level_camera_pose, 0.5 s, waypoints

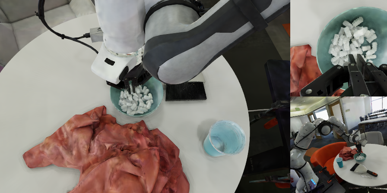R -42 515 284, -1 100 1, 97 1 23, 9. Camera 606, 0 89 45, 100 0 0
R489629321499600501597501523009

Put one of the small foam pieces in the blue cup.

R508612310500600500600500498000
